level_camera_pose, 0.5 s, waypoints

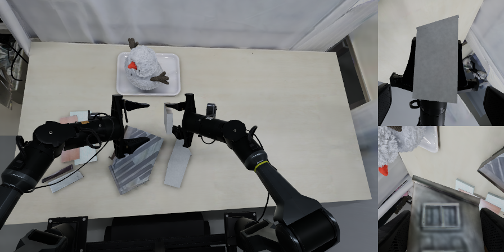R 28 661 206, -72 58 37, 2 56 -83, 63. L -50 590 162, 81 49 33, -2 -54 84, 91. Camera 871, 12 96 26, 99 -13 0
R507665301428558537502556417063 L487647290581549533498446584091

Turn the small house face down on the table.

R507665301427558537502555417022 L501655295581548533498446584092
